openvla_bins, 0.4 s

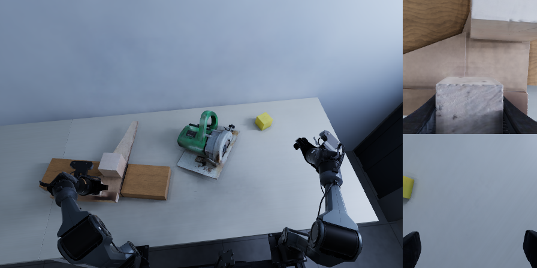R 427 82 964, 16 2 99, 65 75 -12, 99. L -432 214 968, 2 26 97, 100 3 -3, 49. Camera 1053, -2 -55 -83

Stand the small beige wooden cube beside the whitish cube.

128 128 128 128 128 128 255 148 119 138 126 134 130 14
